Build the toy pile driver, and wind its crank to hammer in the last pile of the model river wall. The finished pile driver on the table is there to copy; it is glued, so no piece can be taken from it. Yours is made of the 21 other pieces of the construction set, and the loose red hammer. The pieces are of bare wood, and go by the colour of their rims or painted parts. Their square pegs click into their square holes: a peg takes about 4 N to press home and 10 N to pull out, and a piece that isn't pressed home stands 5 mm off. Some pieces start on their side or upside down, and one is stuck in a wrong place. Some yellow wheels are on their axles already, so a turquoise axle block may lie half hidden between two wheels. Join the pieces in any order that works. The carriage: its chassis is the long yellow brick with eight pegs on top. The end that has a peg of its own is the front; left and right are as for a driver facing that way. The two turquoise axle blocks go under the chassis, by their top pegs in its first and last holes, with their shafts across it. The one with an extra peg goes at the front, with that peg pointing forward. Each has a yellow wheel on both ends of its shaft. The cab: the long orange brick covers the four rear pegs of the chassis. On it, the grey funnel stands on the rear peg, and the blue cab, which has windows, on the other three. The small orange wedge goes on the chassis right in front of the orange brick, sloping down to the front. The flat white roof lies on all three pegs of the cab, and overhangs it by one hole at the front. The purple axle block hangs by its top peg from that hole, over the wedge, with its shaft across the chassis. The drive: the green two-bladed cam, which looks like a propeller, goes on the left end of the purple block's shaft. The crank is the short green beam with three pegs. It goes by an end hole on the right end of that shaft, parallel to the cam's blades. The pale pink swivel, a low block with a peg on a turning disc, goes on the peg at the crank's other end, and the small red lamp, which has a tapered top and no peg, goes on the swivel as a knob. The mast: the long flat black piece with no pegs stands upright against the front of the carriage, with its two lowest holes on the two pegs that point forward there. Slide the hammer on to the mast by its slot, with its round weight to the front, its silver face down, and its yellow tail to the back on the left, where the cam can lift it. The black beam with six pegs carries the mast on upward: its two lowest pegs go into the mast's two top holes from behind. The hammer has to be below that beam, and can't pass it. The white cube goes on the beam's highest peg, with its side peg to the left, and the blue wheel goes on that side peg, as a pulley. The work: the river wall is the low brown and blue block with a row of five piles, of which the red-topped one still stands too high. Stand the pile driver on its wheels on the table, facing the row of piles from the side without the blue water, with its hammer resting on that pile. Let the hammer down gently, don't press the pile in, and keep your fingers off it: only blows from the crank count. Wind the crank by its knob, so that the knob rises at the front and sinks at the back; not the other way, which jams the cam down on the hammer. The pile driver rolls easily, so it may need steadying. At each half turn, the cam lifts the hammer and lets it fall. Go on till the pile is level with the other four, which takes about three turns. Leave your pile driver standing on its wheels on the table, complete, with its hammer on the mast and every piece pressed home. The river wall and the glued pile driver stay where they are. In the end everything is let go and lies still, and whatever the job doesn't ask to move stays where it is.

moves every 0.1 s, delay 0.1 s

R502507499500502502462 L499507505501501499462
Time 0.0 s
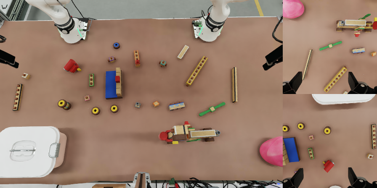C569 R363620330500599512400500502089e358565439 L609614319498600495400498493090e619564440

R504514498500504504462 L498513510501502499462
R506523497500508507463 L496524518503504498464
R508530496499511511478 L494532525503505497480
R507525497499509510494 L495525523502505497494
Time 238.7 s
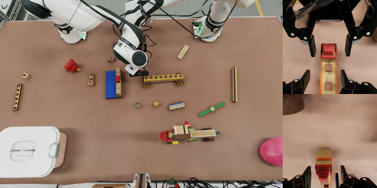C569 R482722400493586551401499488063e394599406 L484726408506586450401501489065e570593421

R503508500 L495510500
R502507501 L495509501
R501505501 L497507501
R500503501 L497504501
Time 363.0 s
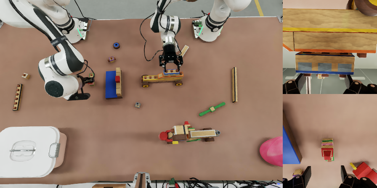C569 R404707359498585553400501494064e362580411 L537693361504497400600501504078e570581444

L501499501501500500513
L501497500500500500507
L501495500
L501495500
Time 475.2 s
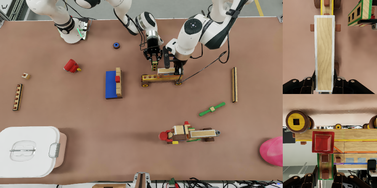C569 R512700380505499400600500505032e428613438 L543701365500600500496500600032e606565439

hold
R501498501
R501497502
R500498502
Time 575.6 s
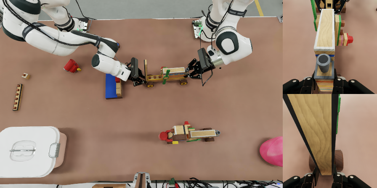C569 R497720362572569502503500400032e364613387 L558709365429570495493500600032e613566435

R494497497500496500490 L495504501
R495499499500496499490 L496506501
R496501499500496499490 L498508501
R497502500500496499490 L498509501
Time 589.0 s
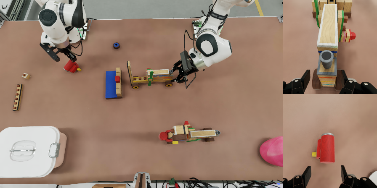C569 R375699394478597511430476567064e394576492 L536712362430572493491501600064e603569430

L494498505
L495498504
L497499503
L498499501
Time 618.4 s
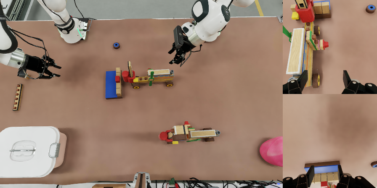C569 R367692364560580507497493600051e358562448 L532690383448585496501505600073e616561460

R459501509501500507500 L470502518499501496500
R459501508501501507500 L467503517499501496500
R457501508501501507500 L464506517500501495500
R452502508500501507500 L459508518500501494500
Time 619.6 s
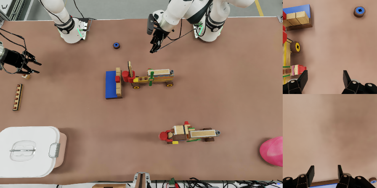C569 R333693371550586502507493600051e353562449 L505691404462592495508508599073e607562457

R456509499501501506500 L462510513502500497500
R455510499500502505500 L463511512503500498500
R452511499500502506500 L464511512503501498500
R446511500500502507500 L462511515503501497500
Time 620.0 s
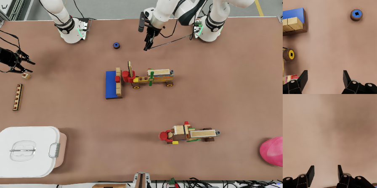C569 R321695373547589500511494599051e350563448 L495693409466594494509509599073e602564452

R455509499501501506500 L468510512503501497500
R454510499501501506500 L469510512504501497500
R452511500501502507500 L470511510503501496500
R446513501500503508500 L469511510503500496500
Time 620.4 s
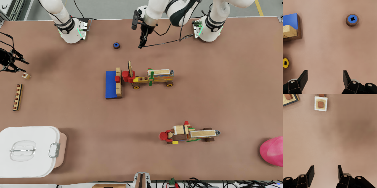C569 R311696375544590499515494599051e346563447 L488694414468595495511509599073e598565449

R456511500501502507500 L474510507503500496500
R454513501501502507500 L473511508503500496500
R452514501500502508500 L473511507503500496500
R448516501500503508500 L471511508502500496500
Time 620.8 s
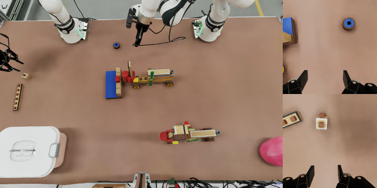C569 R299698377539592496519496598051e342564446 L482695418471595496512508599073e594567446

R446520502500505509500 L466513512502501495500
R446523503500506510500 L462514514502501494500
R458527500500505510500 L459515516503501493500
R470530498500505510500 L457516515503501493500
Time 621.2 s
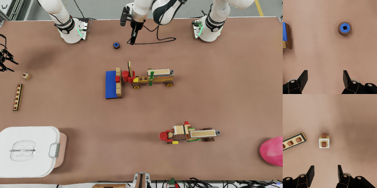C569 R286702379532594493526499597051e337565445 L475696423474597496514508599073e589569444

R484530496501502507500 L458517514502501493500
R493530496501501505500e489508483 L459518512502501493500
R497522496502500504500e493506486 L461518512502501493500
R497514495501500504500 L462518512502501494500
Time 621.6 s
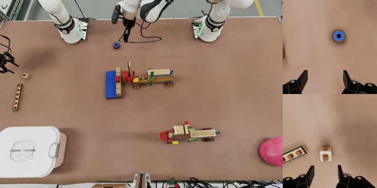C569 R282710379528596491529500596051e333567443 L465698430480598497517507598073e580574442

R497507493500500503500 L463518511502501494500
R496504494500500503500 L464518510501501493500
R495503495500501503500 L466519509501501493500
R495503495 L466519509501501493500
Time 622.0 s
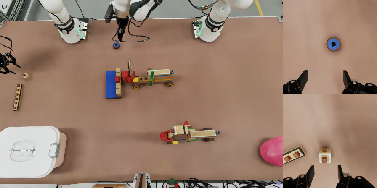C569 R282712379527596492528500596051e333568441 L456700435486599497519505598073e571581441

R497503495 L468520509502501493500
R498503497 L470521508502501493500
R499503498 L472523507501501493500
R499502500 L473524506501501493500
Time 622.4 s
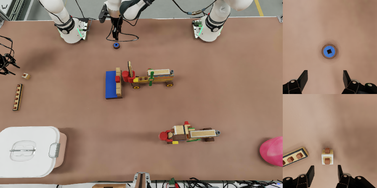C569 R281712378525596492529501596051e333568441 L450703439490600498521504598073e565586441

L477527504501501492500
L481527502501501493500
L485527500501500494500
L488523498501500495500
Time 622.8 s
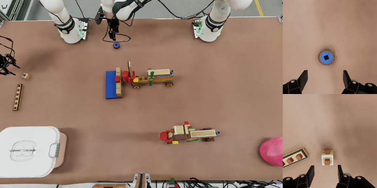C569 R281712378525596492529500596051e332568440 L445707442496600498523503597073e558593441

L492520497501500496500
L493518496501500497500
L495517496
L496518497
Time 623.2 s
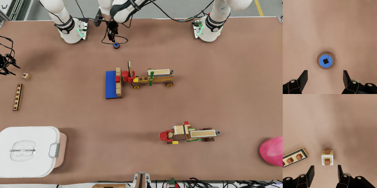C569 R281712378525596492529500596051e332568440 L444711442498600499523502597073e555597441

L496519497
L496517498
L495514498
L495512498
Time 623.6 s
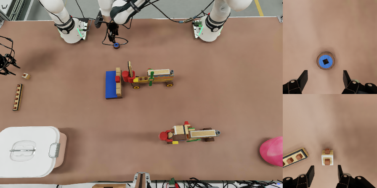C569 R281712378525597492529500596051e332568440 L444714442499600499523501597073e555598441

L494510497
L495510497
L495510497
L495509498
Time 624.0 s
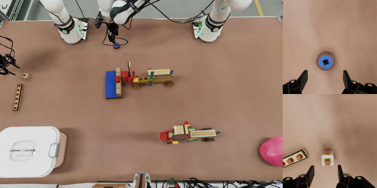C569 R281712378525597492529500596051e332568440 L444714441499600499523501597073e554599440

L497507499
L498504500
hold
L501497500
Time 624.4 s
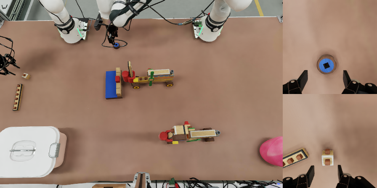C569 R281712378525597492529500596051e332568440 L442717441500600499522501597073e553602440

L502496499
L502497499
L503498500
L503498500
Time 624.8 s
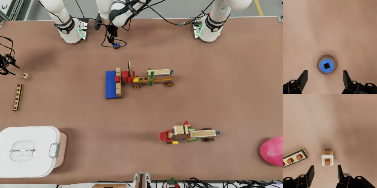C569 R281712378525597492529500596051e332568440 L442717441500600499523501597073e552602440

L503498500
L503498500
L503498500
R502504500500500500512 L503503500500500500512
R503508500500500500512 L503507500500500500512
R505515499500500500512 L502514500500500500511
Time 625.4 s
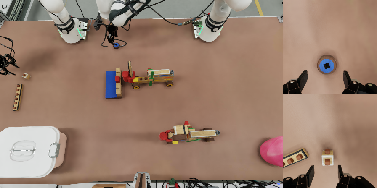C569 R281712378525597492529500596062e332568440 L442717441500600499523501597085e552602440

R507522498 L501520500
R508528498 L499526501
R508530497 L497529501
R507525497 L495526502
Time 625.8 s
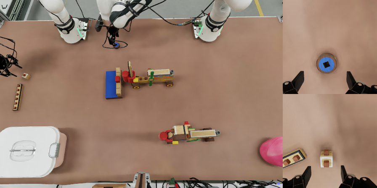C569 R283717378525597493528499596063e330569438 L444721441502600499524501597085e552603440

R506521496 L494524502
R505517496 L494520502
R504515496 L493518501
R504513496 L493516501
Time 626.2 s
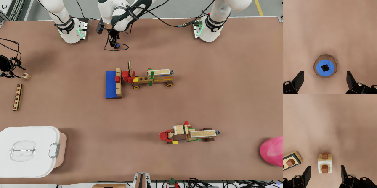C569 R284722378525597494528498596063e328571436 L444725441502600499524500597085e551605440

R505514495 L493515501
R505514495 L493516501
R505513495 L492515501
R505511495 L492513501
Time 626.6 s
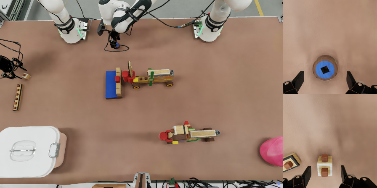C569 R284724378525597495528498596063e326572435 L445728441502600499524500597085e550607439

R505509496 L492512502
R504507495 L492510501
R504506495 L491509501
R504505495 L491508501
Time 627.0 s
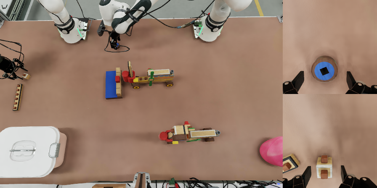C569 R284726378525597495528498596063e326573434 L445729441502600499524500597085e550607439

R504505496 L491507501
R504505496 L491507501
R504505497 L491507501
R503504498 L493507501
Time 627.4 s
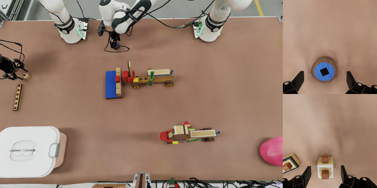C569 R285727377525597493529499596063e326573434 L444730441501600499525500597085e550608439

R501502499 L494506501
L496503500
L498500500
hold
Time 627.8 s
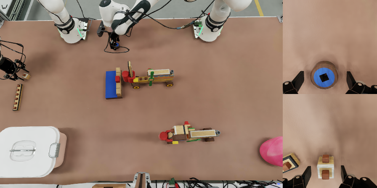C569 R286727376525597492529500596063e325573434 L442732441500600499523501597085e549609439

L501498499
L502498500
L502499500
L502499500
L502499500
L502499500
L502499500
L502499500
R500499500500500499460 L502499500500500500460
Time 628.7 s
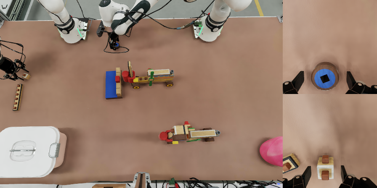C569 R285727377525597492529500596063e325573434 L442732441500600499523501597085e549610439

R500499500500500499460 L502499500500500500460
R500499500500500499460 L502499500500500500460
R501499499500500499460 L502499500500500500460
R501499499500500499468 L502499500500500500460
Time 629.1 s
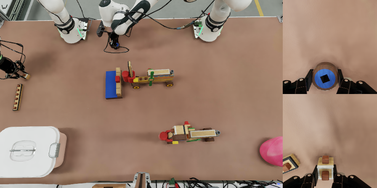C569 R285727377525597492529500596032e325573434 L442732441500600499523501597052e549610439

R501499499500500499468 L502499500500500500460
R501499500500500499468 L502499500500500500460
L502499500
L502499500
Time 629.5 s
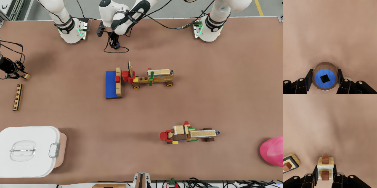C569 R285727376525596492529500596032e325573434 L442732441500600499523501597052e549610439

L502499500
L502499500
hold
hold
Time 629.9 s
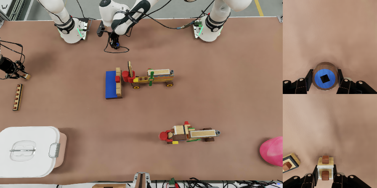C569 R285727376525596492529500596032e325573434 L443732441500600499523501597052e549609439

hold
hold
hold
hold
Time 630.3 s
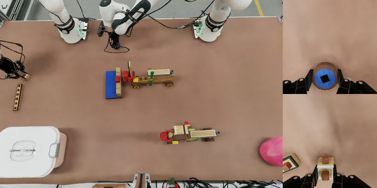C569 R285727377525596492529500596032e325573434 L443731441500600499523501597052e549609439

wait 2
R500495500
R500491500
R500482500
R500474500
R500465498500498501490
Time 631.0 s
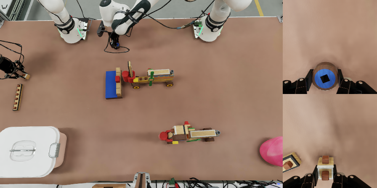C569 R285725376526596492529500596032e326572434 L443731441500600499523501597052e549609439

R500459496501496501490
R500459484501494502490
R498462474502491502490
R498471464502490503490
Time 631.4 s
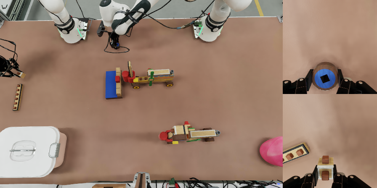C569 R285713372528596491524502597032e331569438 L443731441500600499523501597052e549609439

R498480458503490503490
R497489464504492503490
R496496463504493502490
R494500460504493502490
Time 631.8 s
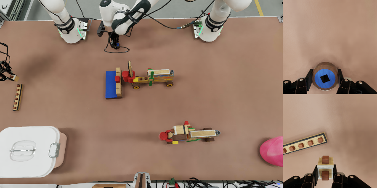C569 R286705360528596492515504599032e332570436 L443731441500600499523501597052e549609439

R493504468504495502490
R492505463504495502490
R492505460504494502490
R493505469504495502490
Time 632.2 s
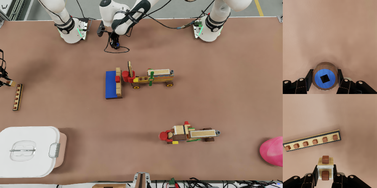C569 R285704349529596494509504600032e329573432 L443731441500600499523501597052e549609439

R493505466504495502490
R493506464504495503490
R492506459504494503490
R493507456504494503490
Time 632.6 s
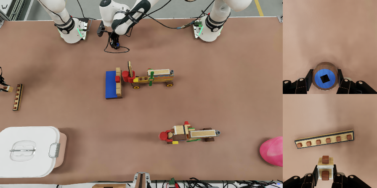C569 R285702339529595495503504600032e326577426 L443731441500600499523501597052e549609439

R492509456504494503490
R492512457504494502490
R491516459504493502490
R491519462504493503490
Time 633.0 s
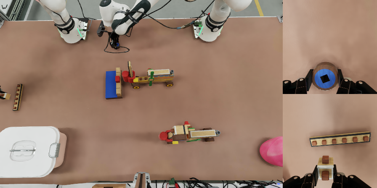C569 R285702329530595497496504600032e323582420 L443731441500600499523501597052e549609439

R491519472503495503490e491529473
R491522480503496503490
R491524487503496503490
R492523491503496503490
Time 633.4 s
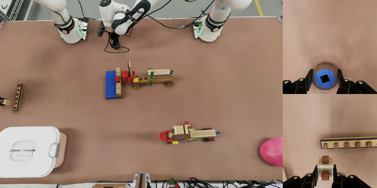C569 R285706320531595499491504600032e320589414 L443731441500600499523501597052e549609439

R492522493503496503490
R492520495503497504490
R492519498503498504490
R492518499503498504490
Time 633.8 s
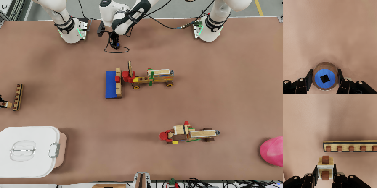C569 R284710318532595500489504599032e318592411 L443731441500600499523501597052e549609439

R492518500503498505490
R492518500503498505490
R492516499502499505490
R492513499502499505490
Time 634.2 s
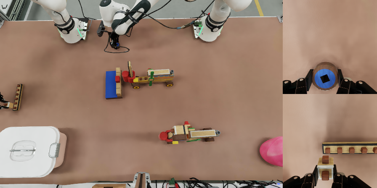C569 R285713319532595501488503599032e318594410 L443731441500600499523501597052e549609439

R491511498502499505490
R491510498502499505490
R491510498502499505490
R491510498502499505490
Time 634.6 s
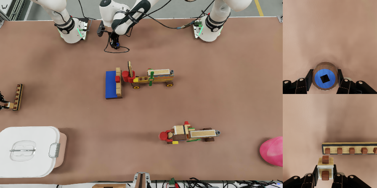C569 R284713319532595502488503599032e317595410 L443731441500600499523501597052e549609439

R493510498501499505490
R495507498501500503490
R498504498
hold
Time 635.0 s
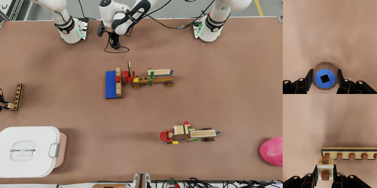C569 R283716318529596503486501599032e317596409 L443731441500600499523501597052e549609439

hold
R499498501
R500498502
R501499502
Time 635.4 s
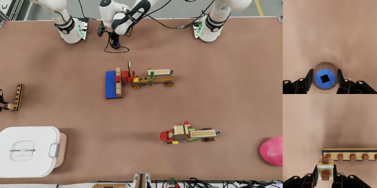C569 R282716318528596503487501599032e317596408 L443731441500600499523501597052e549609439

R501499502
R501499502
R501499502
R501499502
R501499502
R502502502
R502506503
R502509503
R502511503
R501510501
R500509500
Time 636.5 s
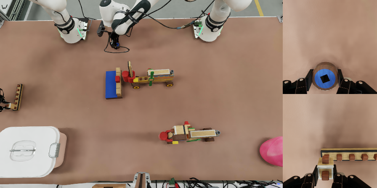C569 R283717319529596504487500599032e317596408 L443731441500600499523501597052e549609439

R499507499
R499506499
R499505499
R499505499
